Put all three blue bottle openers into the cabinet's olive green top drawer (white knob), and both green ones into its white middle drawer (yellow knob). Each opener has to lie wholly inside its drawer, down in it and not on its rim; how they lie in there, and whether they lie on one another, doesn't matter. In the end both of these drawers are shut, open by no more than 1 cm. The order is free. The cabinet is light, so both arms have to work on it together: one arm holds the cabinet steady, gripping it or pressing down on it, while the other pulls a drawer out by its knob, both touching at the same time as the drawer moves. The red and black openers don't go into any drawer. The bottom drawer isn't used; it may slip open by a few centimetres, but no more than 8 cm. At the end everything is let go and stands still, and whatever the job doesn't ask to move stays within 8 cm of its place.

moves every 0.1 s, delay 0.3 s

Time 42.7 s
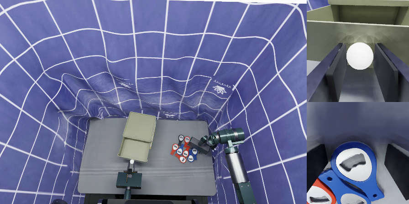C559 R592849343501600500585499448056e583694319 L472805313505525597600500494027e397785195

R500500500500500500460
hold
hold
hold
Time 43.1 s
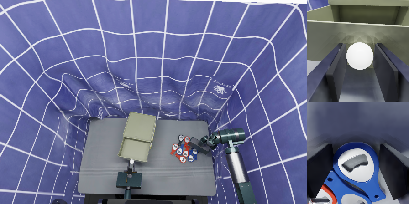C559 R592849343500600500585500447048e583693318 L472805313505525597600500494027e397785195

hold
R499488500
R498476500500499500490
R482467500501496501490
R466462500502494501490
R455462498502493502490
R450464498503492502490e477467480
R449465498503492501490e477469478
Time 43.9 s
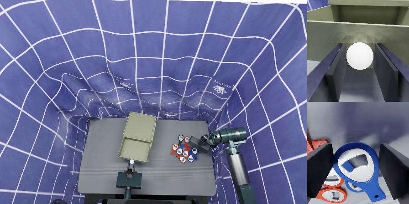C559 R588839342500600500587500450048e579684316 L472805313505525597600500494027e397785195

R448465498502492502490
R448465498502492502490
R448465498503492501490
R448466498503491501490e487477477
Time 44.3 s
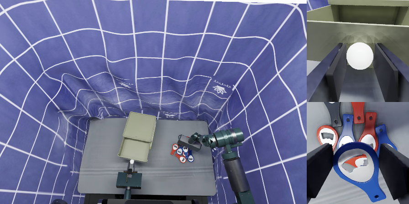C559 R566823342497600504592504460048e568671307 L472805313505525597600500494027e397785195

R448466497502492502490e499477484
R448465498502492503490
R448465498503492502490
R447467497503493502490
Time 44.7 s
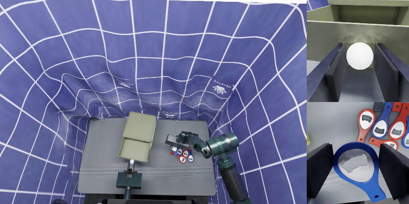C559 R543809340495600506596507473048e558661296 L472805313505525597600500494027e397785195

R444469496502492502490
R442476495502492502490
R440483494502492503490
R438491491502492503490
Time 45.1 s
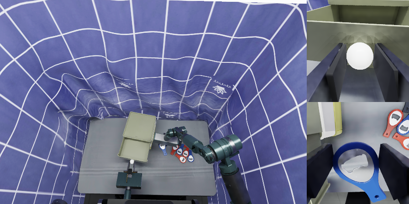C559 R521794340491599508598510484048e558655292 L472805313505525597600500494027e397785195

R437498489502492503490
R450511489501493502490
R462522491500495502490
R480531494
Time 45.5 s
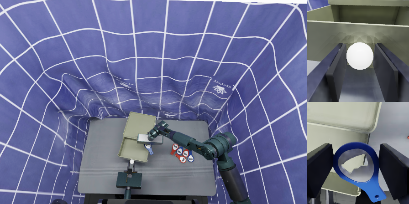C559 R495788339488599512599513497048e559659296 L472805313505525597600500494027e397785195

R492536495
R499530498
R499524497
R500518499
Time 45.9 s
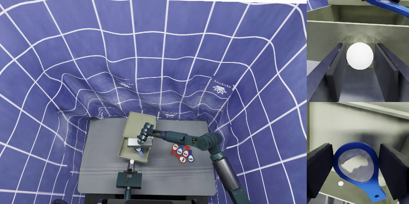C559 R482798337485598512599515504048e561677308 L472805313505525597600500494027e397785195

R500513499
R500507499
R500502499
hold
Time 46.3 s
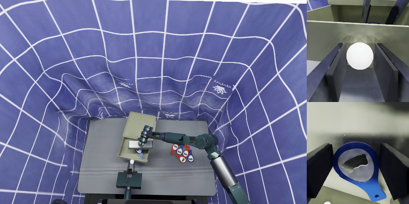C559 R482807336485598512599514504048e561686311 L472805313505525597600500494027e397785195

hold
hold
R500500500500501500514
R500500500500501500511
hold
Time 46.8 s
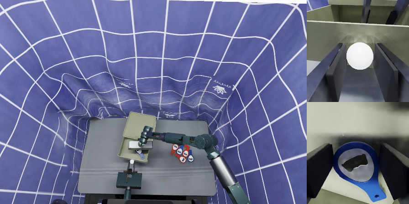C559 R482809336485598512599515504048e561687311 L472805313505525597600500494027e397785195

hold
hold
hold
hold
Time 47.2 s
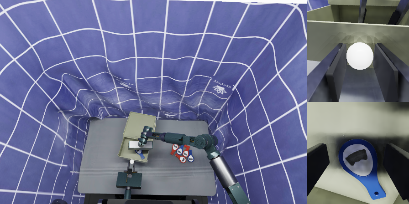C559 R482809336485598512599515503059e561687311 L472805313506525597600500494027e397785195

R500481500
R500463500
R513457503499496498500
R528457505498492496500
R544469506497489494500
R555481506496486492500e539489510
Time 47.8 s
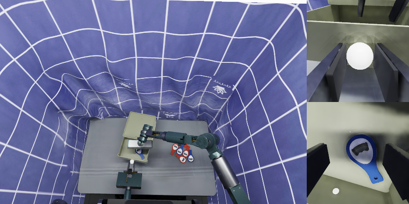C559 R483799335486598510599514504059e564681311 L472805313506525597600500494027e397785195

R553486506496487492500e535494509
R546488505496489493500
R525494504498494496500
R504498502
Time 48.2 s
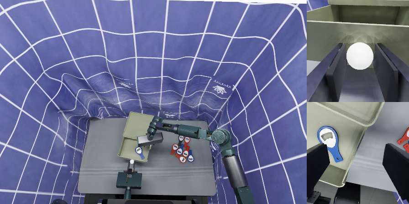C559 R503787337495600503597504522059e577673313 L472805313506525597600500494027e397785195

hold
hold
hold
hold
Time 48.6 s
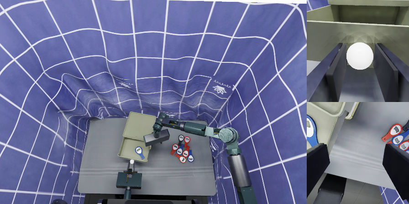C559 R512785337500600500595500530059e583671314 L472805313506525597600500494027e397785195

R501501499e500500500
R502506495498498500500e500501500
R503513489495496501500e499502501
R506519483494495501500e499503501
R509523480493494501500e498504501
R510527477492493502500e497504501
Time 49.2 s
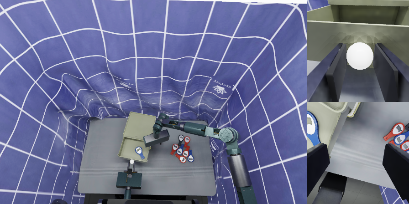C559 R512786335499600497595502532059e583672314 L472805313506525597600500494027e397785195

R513530476492493502500e497505501
R517532477492494503500e497506501
R520533478492495503500e498506501
R524534481493495503500e497508502
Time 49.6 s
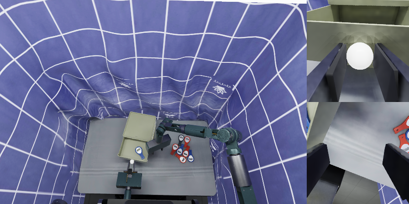C559 R515797326496599486591509541059e582673314 L472805313506525597600500494027e397785195

R527535486495497503500e497508502
R532536491497499502500e498508502
R536535496e498509502
R541534500501500500500e498508501
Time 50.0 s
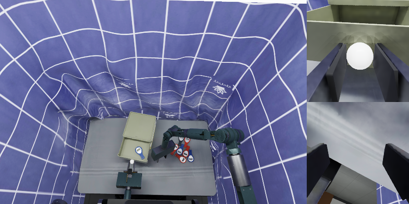C559 R522811317492596475586520547059e581676315 L472805313506525597600500494027e397785195

R546533504502500499500e498508501
R551530508504501497500e499508502
R553527511505501496500e500507501
R555523511505501495500e500507501
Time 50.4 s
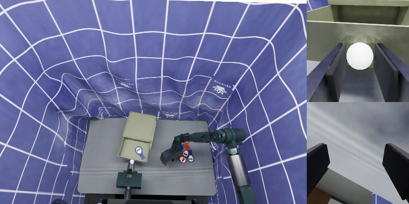C559 R538826315489596474585522547059e580679315 L472805313506525597600500494027e397785195

R555519512506501494500e500507501
R552515512505500493500e500506501
R547511510504500493500e500506501
R539507508504500494500e500504501
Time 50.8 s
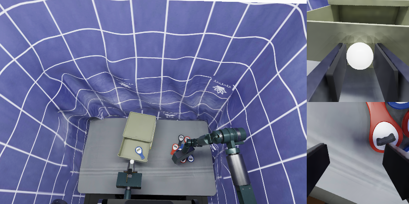C559 R561837320495598482587513547059e580682316 L472805313506525597600500494027e397785195

R529505505503500496500e501503501
R517503503e501502501
R506501501e500501500
hold
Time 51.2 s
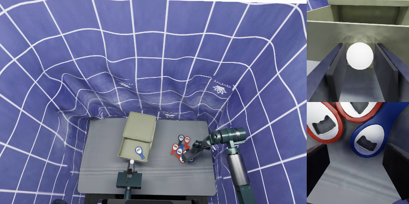C559 R579842324504599489588502548059e580684316 L472805313506525597600500494027e397785195

hold
hold
hold
R502507499500500499500
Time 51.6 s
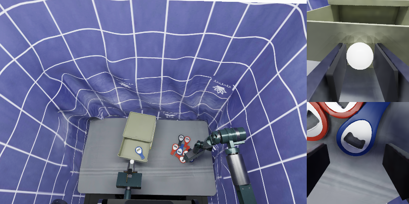C559 R582842324505599489588500548059e580685316 L472805313506525597600500494027e397785195

R503514498
R502513498
R501509498
R500507499
R500506500
R500503500500501500460
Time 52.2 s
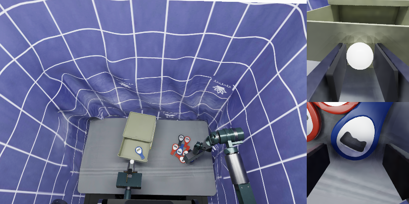C559 R583847323506599489588500548059e580689317 L472805313506525597600500494027e397785195

R500501500500501500460
R500500500500500500460
R500500500500500500460
R500500500500500500460
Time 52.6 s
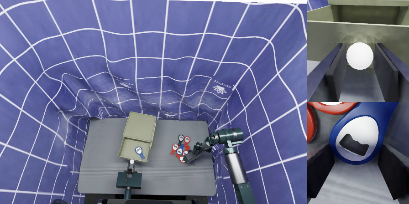C559 R583849323506599489588500548048e580691318 L472805313506525597600500494027e397785195

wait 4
R499488500
R498476500500499500490
R483466503501494501490
R469461503502490502490
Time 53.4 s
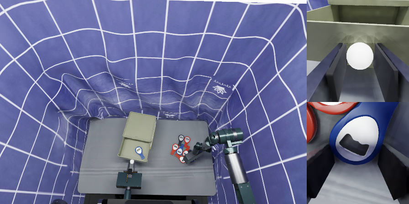C559 R583848323506599489588500548048e579689317 L472805313506525597600500494027e397785195

R459461504502489503490
R454462505502488503490
R452462504503487503490
R452462504502487503490e486471478
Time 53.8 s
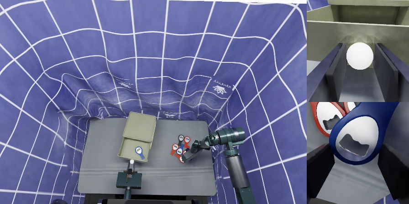C559 R575834324505599490583501555048e574677312 L472805313506525597600500494027e397785195

R451463504502487503490e491474480
R451463505503488503490
R452462504502488503490
R451462504502487503490
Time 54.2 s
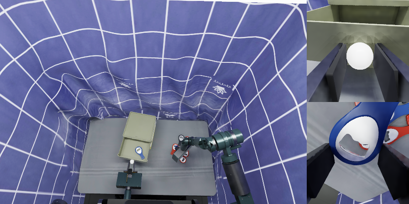C559 R554818325502600494571503571048e565664302 L472805313506525597600500494027e397785195

R450465504502487503490e497485486
R449467503502487503490e501489492
R445474502502488504490
R442480501503487504490
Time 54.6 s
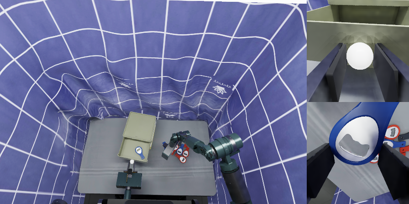C559 R533801328499600497556503583048e559656293 L472805313506525597600500494027e397785195

R440489497502487504490
R438496495501488504490
R448509495501489503490
R457519495500491503490
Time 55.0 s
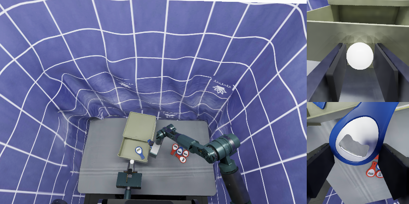C559 R509791330494600500538502593048e559656293 L472805313506525597600500494027e397785195

R476528495499496502490
R490534496
R498530497
R500523498
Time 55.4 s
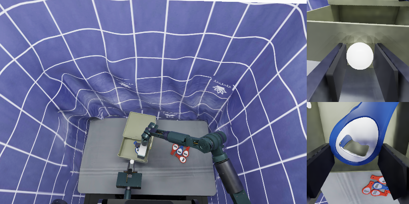C559 R489796329491600501523501597048e560671304 L472805313506525597600500494027e397785195

R500517499
R500513499
R500507499
hold
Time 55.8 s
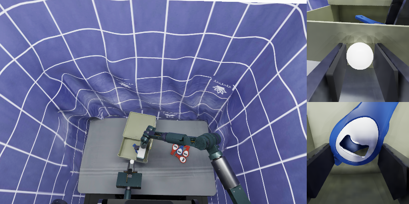C559 R488807329490600501523502597048e560682309 L472805313506525597600500494027e397785195

hold
hold
hold
R500500500500500500514
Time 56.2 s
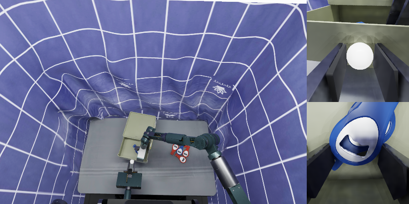C559 R488810328491600500524502597048e560684310 L472805313506525597600500494027e397785195

R500500500500500500511
hold
hold
hold
hold
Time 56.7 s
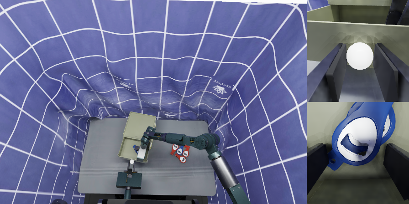C559 R488810328491600500524502597060e560684310 L472805313506525597600500494027e397785195

hold
R500483500
R500465500
R509460493500500500476
R520462486500500500476
R528478481501500500460e528471500
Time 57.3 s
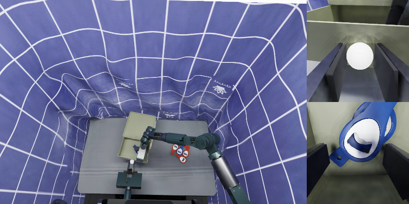C559 R488806327491600500523502597059e562681310 L472805313506525597600500494027e397785195

R533493477501500500463e528480502
R519498485499500500487
R505498499
hold
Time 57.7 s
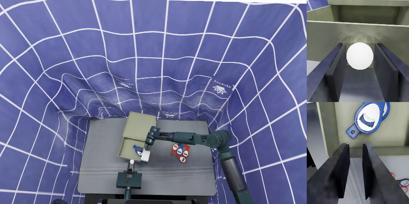C559 R497793320490600500523502597006e569668308 L472805313506525597600500494027e397785195

hold
hold
R501503501501501501500e500500500
R505508506502502501500e501501500
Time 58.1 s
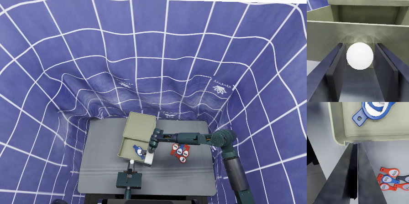C559 R500793318490600500523503597000e573666308 L472805313506525597600500494027e397785195

R511516513502504501500e500503501
R516523520504506502500e501504502
R524529525505508501500e501505503
R530533528505509502500e501507503
R537535531507509503500e503507504
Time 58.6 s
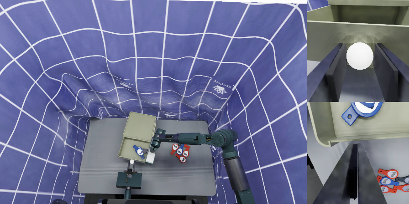C559 R502798322488599504528499596000e573667308 L472805313506525597600500494027e397785195

R544534531507509503500e503508504
R549533531507509503500e503509504
R554531531507510503500e504510505
R557527528506509504500e504510505
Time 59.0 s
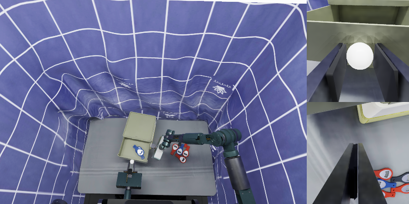C559 R516812335484598516541492591000e574670310 L472805313506525597600500494027e397785195

R561522526506508504500e505510505
R563517523506508504500e504510504
R560512519506507504500e505510504
R559508515505506503500e505509504
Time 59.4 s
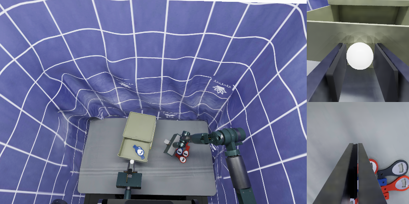C559 R539824348481594528554486583000e576674312 L472805313506525597600500494027e397785195

R554504511504506503500e505509504
R548501508503505503500e506508504
R542498506503504503500e505507503
R534497504502503503500e504505502
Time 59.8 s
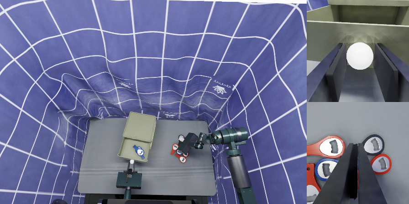C559 R564828355478590539563483576000e578678313 L472805313506525597600500494027e397785195

R525498502e503504502
R514499502501501500500e502502501
R505499501e501501500
hold
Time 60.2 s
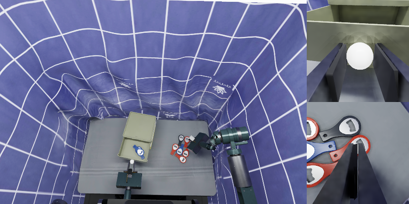C559 R580827357476587543568483572000e580680315 L472805313506525597600500494027e397785195

hold
hold
hold
R487514504e492513502
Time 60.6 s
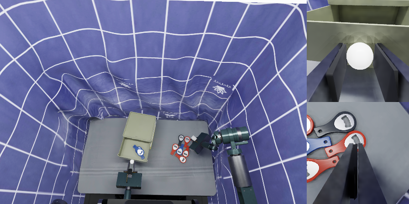C559 R582827357476587544569483571000e579682315 L472805313506525597600500494027e397785195

R460539510e475537502
R452544506e472540500
R473523499e486520499
R493505496
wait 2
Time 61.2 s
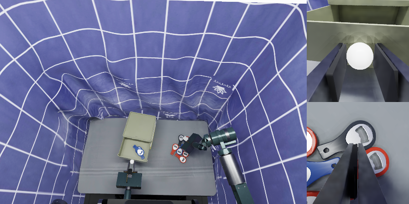C559 R569840360476587544569484571000e573692316 L472805313506525597600500494027e397785195

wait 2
R500508502
R501515503
R500513500e519510508
R501510499e523505508
R501507501
